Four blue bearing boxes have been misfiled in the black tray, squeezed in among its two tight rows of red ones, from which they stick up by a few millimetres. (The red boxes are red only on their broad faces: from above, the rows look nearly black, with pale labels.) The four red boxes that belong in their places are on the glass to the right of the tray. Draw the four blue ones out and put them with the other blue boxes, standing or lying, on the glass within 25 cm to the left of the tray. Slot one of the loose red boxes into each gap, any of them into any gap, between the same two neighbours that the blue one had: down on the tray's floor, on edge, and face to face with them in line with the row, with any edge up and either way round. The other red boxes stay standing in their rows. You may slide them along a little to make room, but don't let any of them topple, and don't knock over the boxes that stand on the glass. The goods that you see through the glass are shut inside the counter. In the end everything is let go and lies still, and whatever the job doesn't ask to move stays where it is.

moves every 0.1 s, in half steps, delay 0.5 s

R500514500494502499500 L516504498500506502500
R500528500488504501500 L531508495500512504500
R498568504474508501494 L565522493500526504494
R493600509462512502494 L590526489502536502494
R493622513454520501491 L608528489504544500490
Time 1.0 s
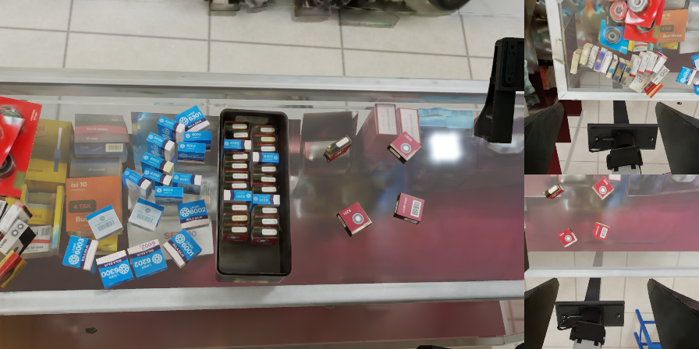C567 R587638324500587549600499502087 L409644319499590544600497508087

R498626518454526499495 L613528494506548501494
R502626516456530497492 L617532498508548499491
R502626516458532498494 L615534498506548499494
R501626514458534502492 L615538498504548498491
R499626512457534505495 L615542500504550498494
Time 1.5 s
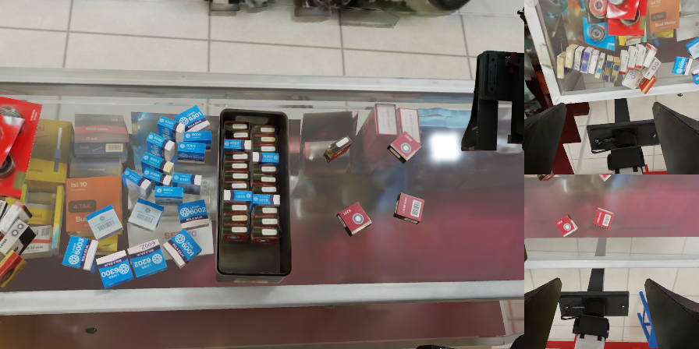C567 R586653324499595530600501499079 L423650319506591541599499488079

R495616508463532506494 L619544501502552496491
R496604504469530505500 L623548499499554494494
R494580501481522504500 L625550499497554494491
R496564502492518503500 L625550497499556494494
R498554502498512502500 L625548497501556494492
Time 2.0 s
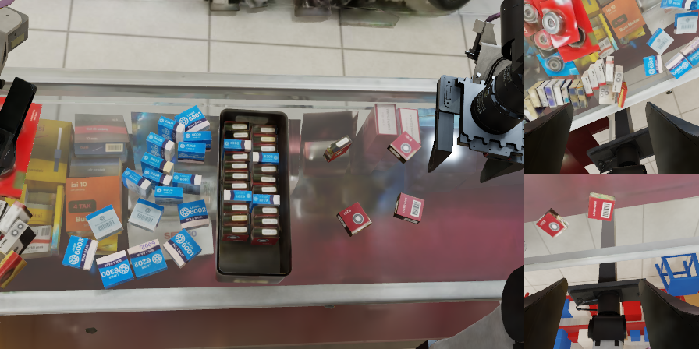C567 R585679326500600497598499481067 L448658320521589540589500455066

R498550504500510502500 L625548497500556496494
R499544506500506502500 L625548497498556496491
R499536506502504502500 L629540502501558492494
R501524508 L634526510505558488492
R501516510504504502500 L638520511508560485494
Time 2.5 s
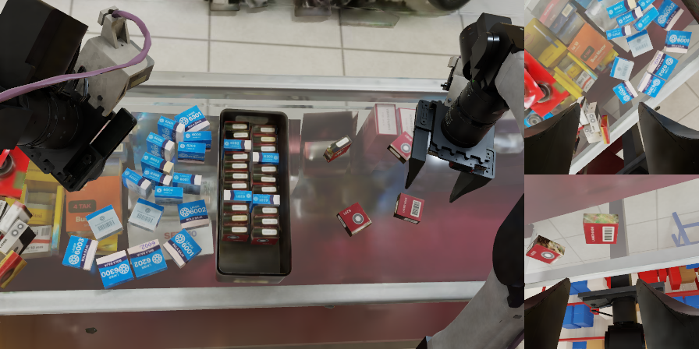C567 R584696326498599484596497471064 L473668322536588532569498427053

R501512510 L640520509508560485491
R501510506 L640524507506560485494
R502508502 L619530501503556486494
R502508504 L595536494501552488500
R500508504 L558532488501538490500
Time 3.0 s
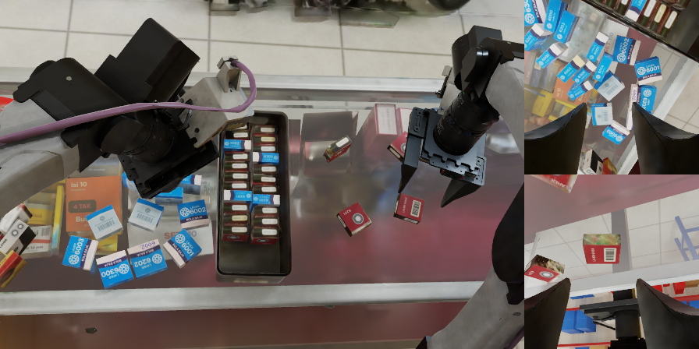C567 R584701327498599487595498470064 L500681323546588515536497407038

R500508504 L536526488501528490500
R500508504 L525514497505518488500
R500508504 L516516502505510490500
R500508504 L508512499503506494500
R500508502 L507504495500506496500
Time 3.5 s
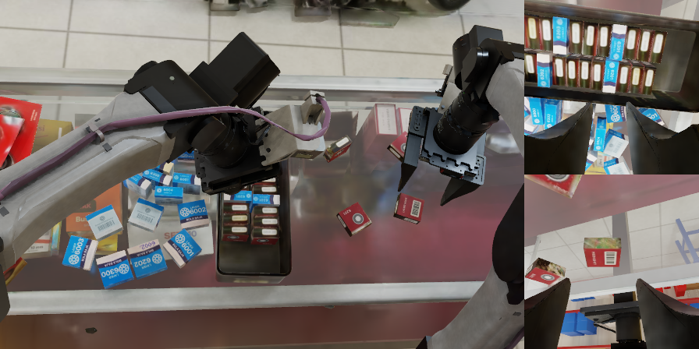C567 R585701327498599487595498470064 L516690323550587501510495401031

R500506500 L505500494498506496500
L507498495498506496500
L507498495
L507498495
L507498493
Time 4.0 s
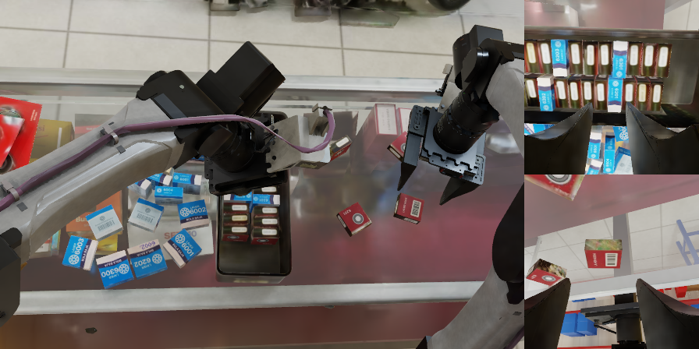C567 R584702328497599487595499469064 L519692325553585502505498400031

L507498493
L507498495
L504498496
L504498496
L504498496
L504498496
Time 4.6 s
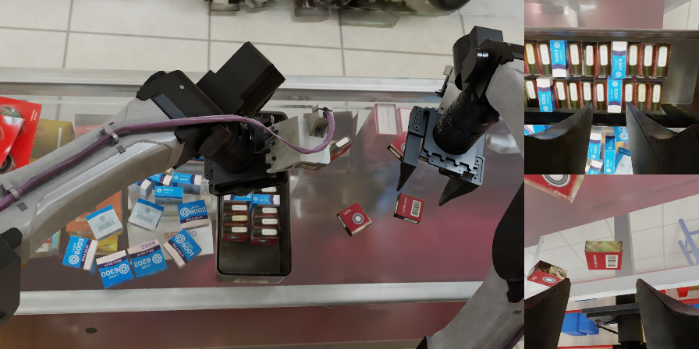C567 R584702328497599487595499469064 L519692324554584501504498400031

L504498496
L504498496
L502500498
L502500500
hold
R499512494498498500500 L495516491498500502500
R496522485494496499500 L490532485495500506500
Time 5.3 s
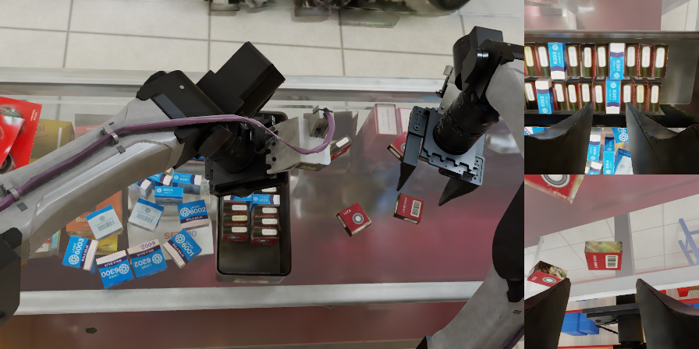C567 R584702328497599487595499469064 L519692324554584500503498400031

R494534483494494499500 L488546485495500506500
R495542487494492499500 L491546489
R499542494498492500500 L497542494
R500540496500494500500 L498538496
R500530500502494500500 L498532496
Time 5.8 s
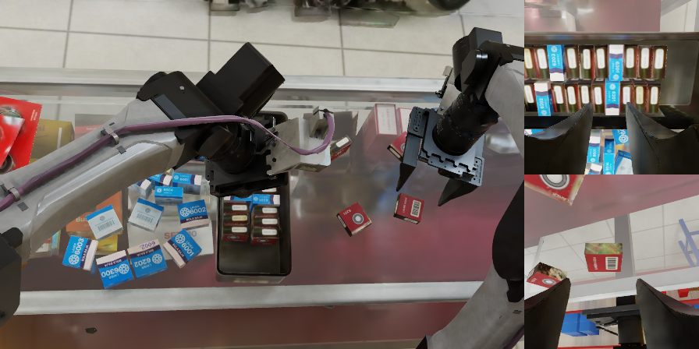C567 R584704327497599486595499469064 L518694323554584499503497400031

R500520504502494498500 L493534491
R497510506502494498492 L493530489498498504495
R499510508502494498492 L491526489497498506495
R499510506502494498460 L491522489495498506471
R500510504502494500460 L491520489495498506473
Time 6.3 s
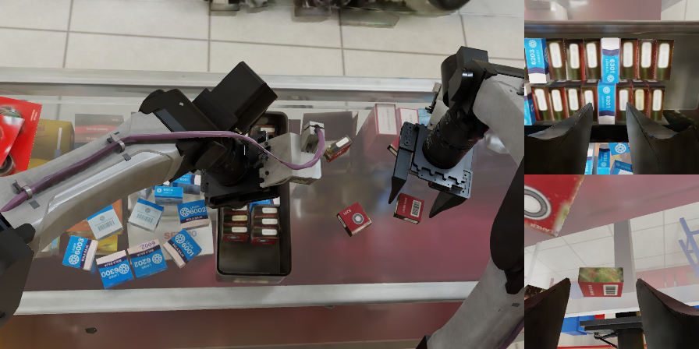C567 R584713326497599485595499469064 L518701323554584499503497400031

R498510502500494500460 L493518491497498506486
R496504502500492500461 L495514493497498506486
R498480516506494499461 L500494496500498502486
R503456530514494498461 L506474501504498498490
R502432534516494498490 L508460499
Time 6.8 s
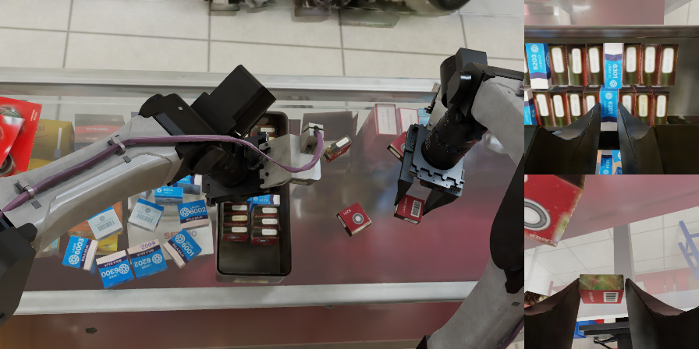C567 R584713326497599487595499469039 L519702323556583500502498400015

R504410541518494498490 L510446499506498497490
R508402519527496493490 L514430503509498495490
R512402497536498488490 L517414508509498491490
R517424488546500481490 L519398510511498489490
R524456484553504477490 L519390510511498489490
R530482499557506472490 L521372512513498487490
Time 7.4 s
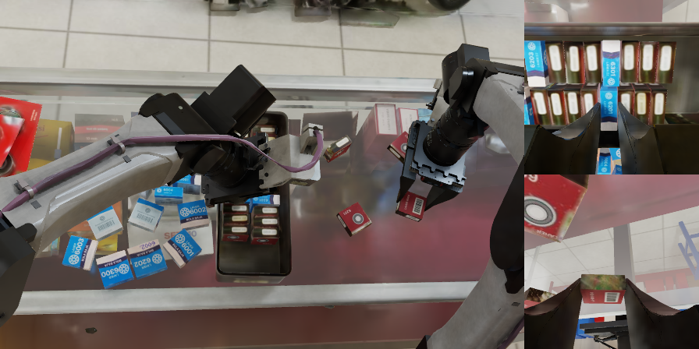C567 R585709328497599487595499469039 L518701322554584499502497400015

R536490504560510470490 L523356512516498486490
R539492512564512469490 L467382507509496491490
R537494512564514467490 L409418500500492496490
R535502512560514464490 L361458499498490500490
R535510510556512464490 L336484513500490500490
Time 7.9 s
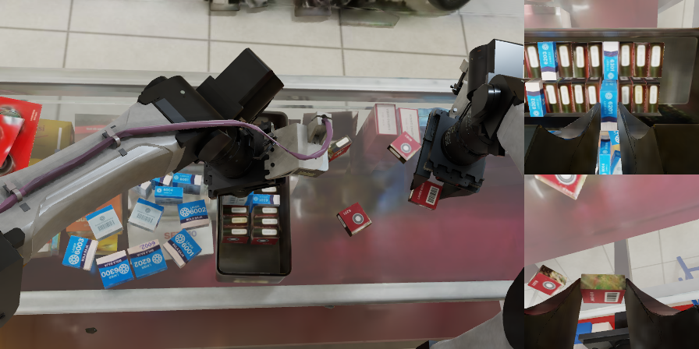C567 R587700329507596526595501468039 L519688323554584499502497400015

R531524507550512463490 L335496517502494498490
R532536505542512462490 L347502516505500494490
R533534508536512462490 L351502516507504493490
R535534510530512463490 L352502514509506493490
R531502515529512471490 L377508505509512493490
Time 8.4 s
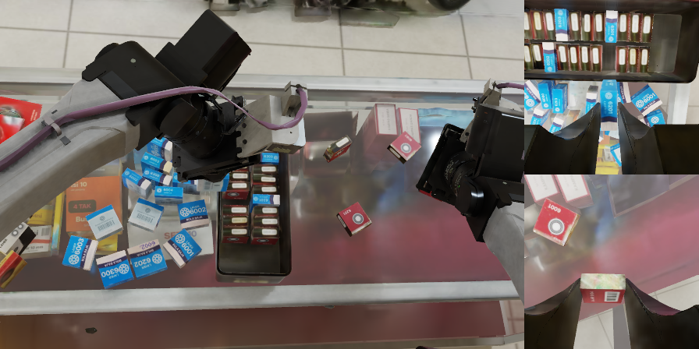C567 R594703336528568568592501461039 L498681324553585500510494401015

R522478518529510477490 L400518497509516493490
R513480513520506486490 L447528486507522493490
R505490511511502491490 L478534480507522495490
R499492506507500493490 L499532486507518495490
R499482506509500495490 L502530496509510495490
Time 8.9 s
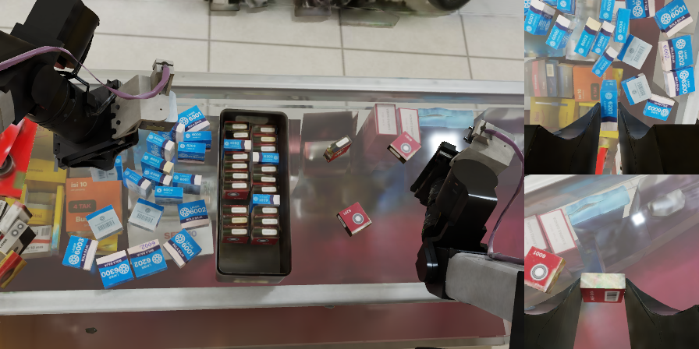C567 R600706342542536583589499455039 L468686328553585501514492401015

R499482506505502494490 L504522504508506497490
R500486504 L503522506508502499490
R500486504 L503512506506500499490
R500486504 L500506500
R500486504 L498500496
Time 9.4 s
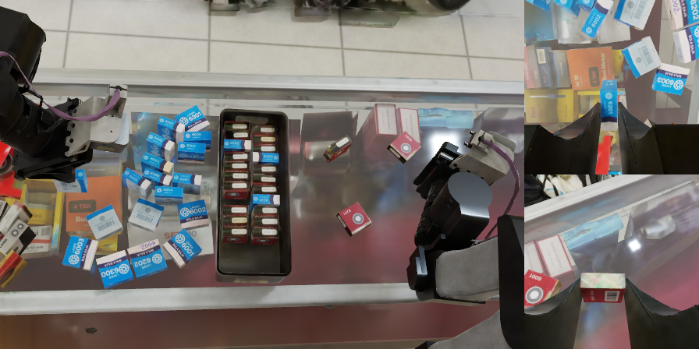C567 R601704345545524586589501454039 L461695326555584497503494400015

R500486504
R500486504
R497486506
R499486506
R499486506
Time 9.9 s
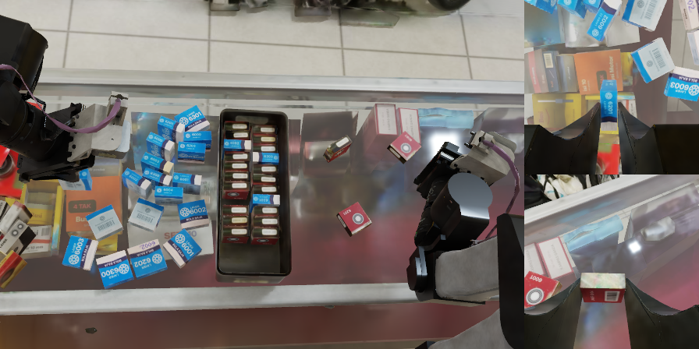C567 R601704345545524586589501454039 L461697327555583499503497400015

R499488506
R499488506 L500496500
R499490506 L500496500
R499490506 L500496502
R499490506 L500494502
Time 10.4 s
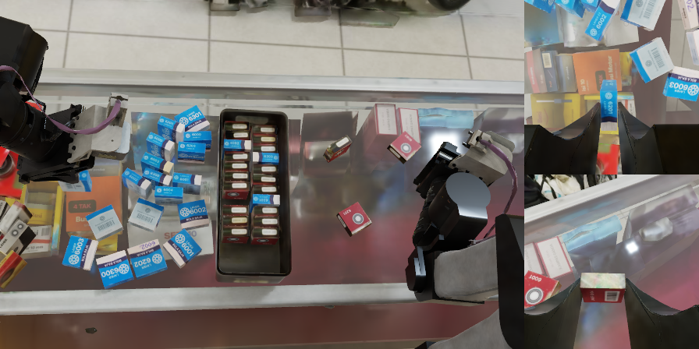C567 R601704344546524586588499453039 L461698327555583499503497400015

R499490506 L500494502
R499490506 L500494502
R499490506 L500494502
R499490506 L500494502
R499492506 L500494500
R499494506 L500494500
R500496504 L500494500
R500496504 L500494502
R500496504 L500494500
R498498504 L502496502
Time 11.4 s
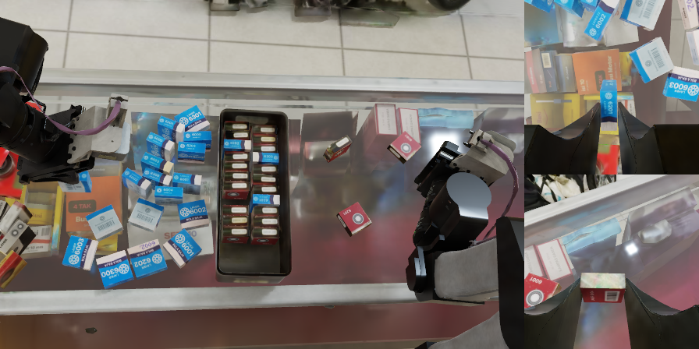C567 R601703345546523586588499453039 L461698326555583499503497400015

R500498504 L502496500
R500498504 L500496502
R500498504 L500496502
R500498504 L500496502
R500498504 L500496500
R500498504 L500496500
R500516500496500500490 L500502498
R498534498492498501490 L498508496500500500490
R498540498492500501490 L499520494498500502490
R498538498 L499528492
R500518502502498500523 L498530496
R500506502504500500523 L498528498
R500506500500498500521 L498520502498500500516
R500508498 L498518504498500500516
R501472510508500501500 L500516500498500502514
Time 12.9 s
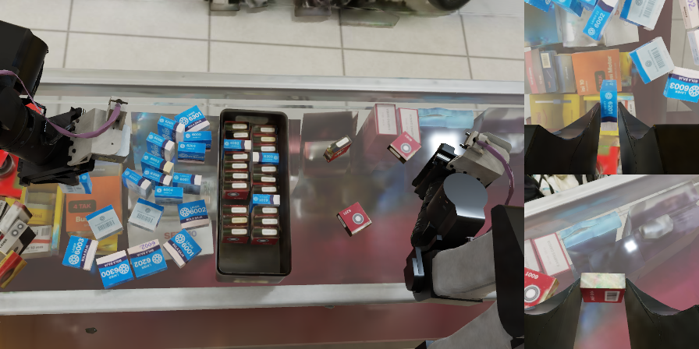C567 R601706345546523586588499453040 L461700326555583500503498400015

R502434522518500500500 L500516496
R501378524528500499500 L502494504500500500500
R502342522534498498500 L502470516504500498500
R523364509518494498500 L504438523510500499500
R546402499498490498500 L509410531514500498500
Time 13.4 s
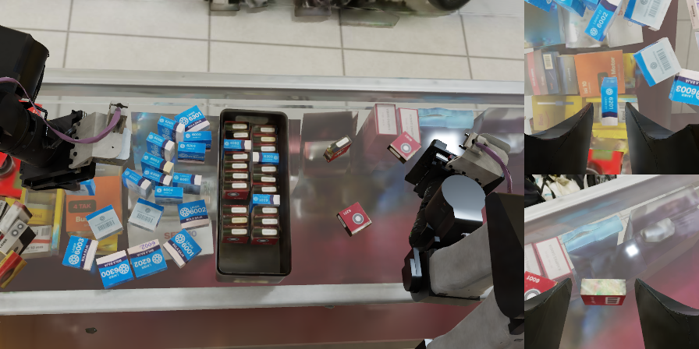C567 R601704346546521586588500453061 L461701327556583501503500400030

R544458503476470499496 L543416513512506499500
R524486517466446500500 L575432492506510503500
R491502531459422504494 L616464472496510504500
R466508537459406504500 L634482470491504505500
R451500541464398502495 L643492483491496505500
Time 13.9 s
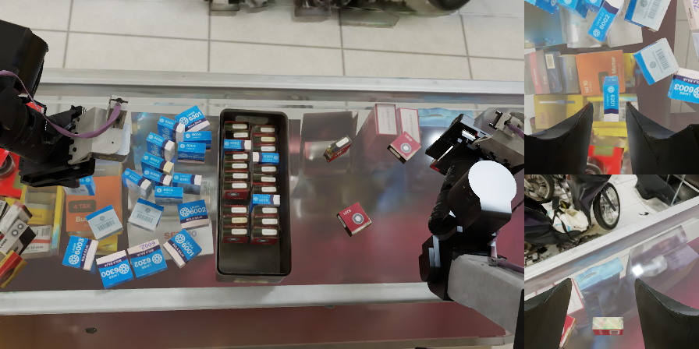C567 R605683347547514587588503452061 L462695328556583502503500400030

R450498537468394499500 L647504496491490505500
R454492533473396493495 L649508500491486505500
R461490530479398490500 L651508502493484505500
R465492526482400484495 L653504502494484503500
R469498525484402478500 L654504504496484504500
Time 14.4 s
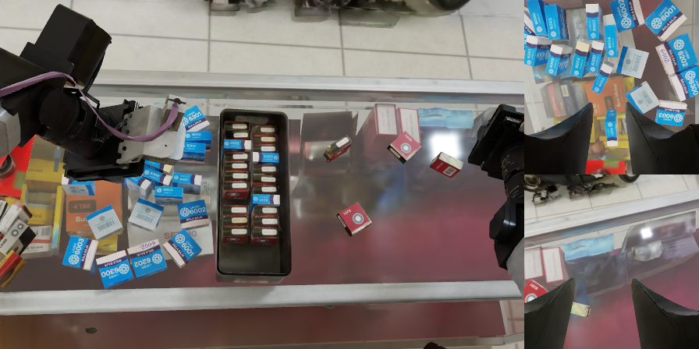C567 R609685347513548587599498486054 L485684324557582499492504400030

R476502520489404473495 L625522501493482507500
R478508516489406469500 L595542494491482511500
R480522498491412473500 L543556495490482515500
R488538485489422475500 L510560499490482515500
R498546478490442481500 L497550506495486510500
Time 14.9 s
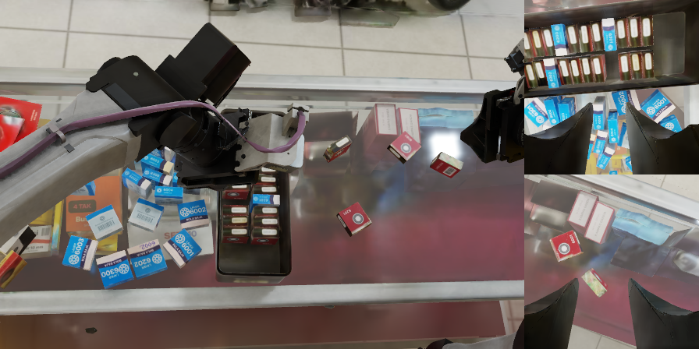C567 R601686348464574556586505550046 L521682322558581499494503400030

R504548480493458487500 L499550508495492506500
R507536495501478494500 L499546506495494506500
R504528502504490500500 L501534508498496504500
R496526498499496506500 L501530506
R495526493497498508500 L500532502497498506500
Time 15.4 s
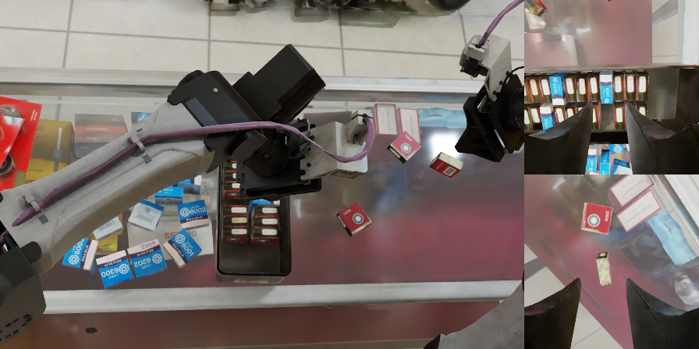C567 R598690344455585526553503585044 L529687321556583500501499400030

R493524491495500508500 L498532500497498506500
R493524491495500508500 L498532502495498506500
R493524491495500508500 L496530502495498508500
R493522493495500508500 L498528502497498506500
R493522491495502508500 L500528502497498506500
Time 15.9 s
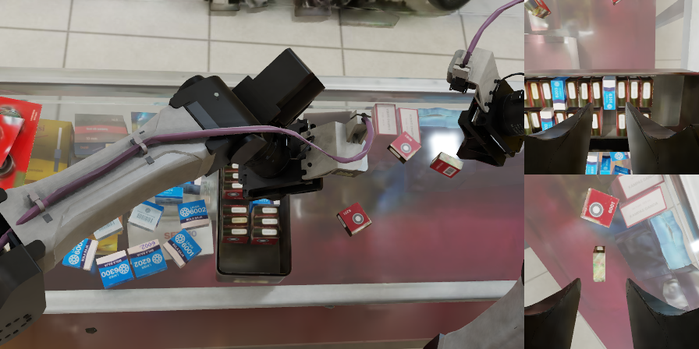C567 R599691345456586525547498588044 L530688322557582501501500400030

R495522493495502508500 L498528502497498506500
R493522491495502508500 L498528502497498506500
R493520491495500508500 L498528502497498506500
R493520491495500508500 L498528502497498506500
R493520491495502508500 L498528502497498506500
R493520491495502508500 L498526502497498506500
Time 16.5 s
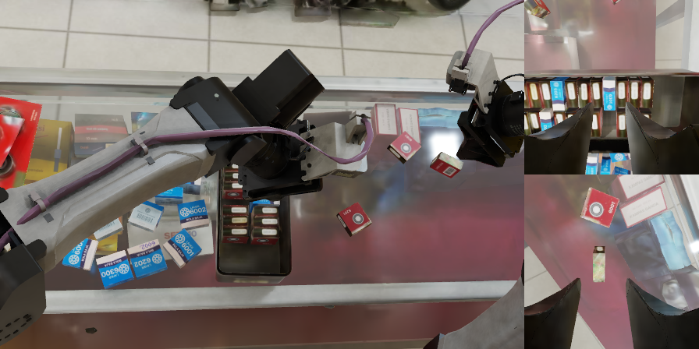C567 R599692345456586525547498588044 L530688322557582501501500400030

R493520491493502509500 L498524502497498506500
R493520491495502508500 L498520502497498506500
R495520493495502508500 L498514502
R493520491495502508500 L498512502
R493520491495502508500 L498510502
R493520491495502508500 L498510502
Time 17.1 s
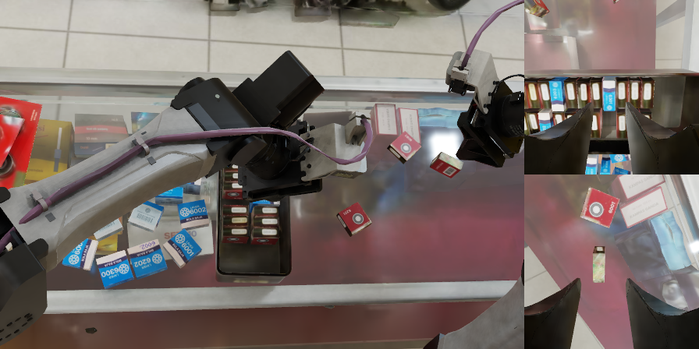C567 R599692345456586525547498588044 L530690322556583500502499400030

R493520491495502508500 L498510502
R493518491495502508500 L498510502
R495514493495502508500 L500508502
R496510498497502508500
R496510500497502508500
R496510500497500508500 L502494502
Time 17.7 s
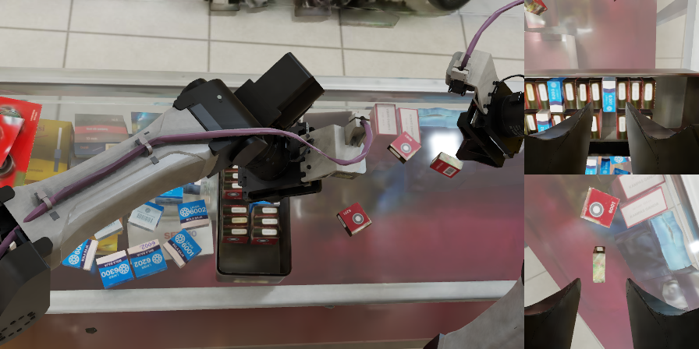C567 R599693344456587524547499588044 L530691322555583500502499400030

R494510499497500508500 L502492500
R494508499497500506500 L502492502
R494508499497500506500 L502492502
R496508500497502506500 L502492502
R496508498497502506500 L502492500
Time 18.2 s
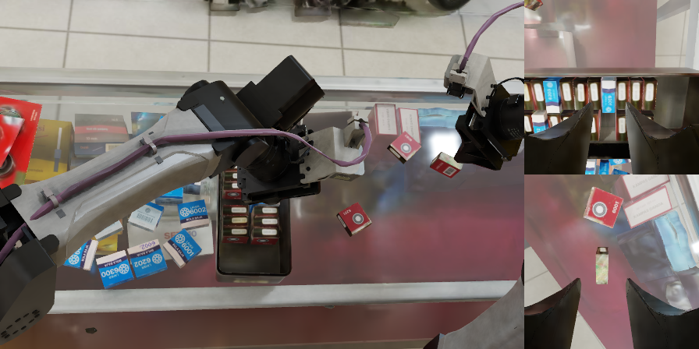C567 R599693344456586524547499588044 L529693322554584500502498400030

R496508498497502506500 L502492502
R496508498497502506500 L502492502
R496508498497502506500 L502492502
R496508498497502506500 L500508498500500500500
R496506500497500506500 L496524496498500502500
R496508500497500506500 L494540495
R496504500 L493554493
R495512493498500504500 L494554495
R493524487496502504500 L496550496
R494540485494502503500 L494544495
R497544490 L491542491496500504500
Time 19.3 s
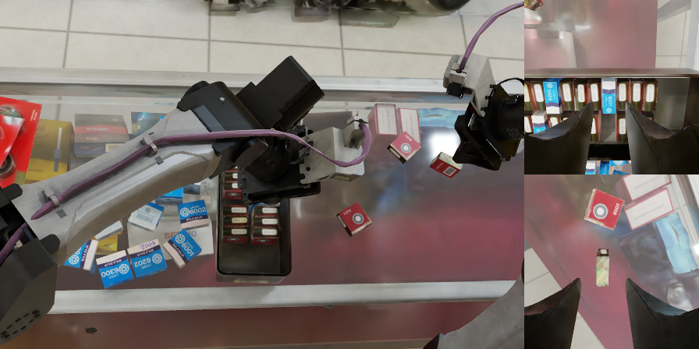C567 R598694344454586523547501588044 L529695322554584500502498400030

R498544496 L491532491496500504496
R500544498 L493526493
R502534500500502502500 L493524491496500504471
R502526502 L495520493498500504473
R504514504502502500488 L494518495498500504487
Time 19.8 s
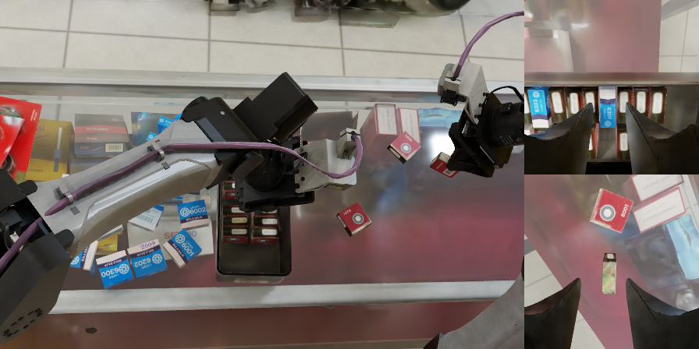C567 R597699343453586522547503588044 L529702322554584500503498400030

R503508506502502500488 L496514500500500502487
R502504502500502500461 L498496500500500500487
R502504500500502500468 L502476498502500498490
R502504500500502502486 L504462498
R500504498500502502486 L508448501505500494490
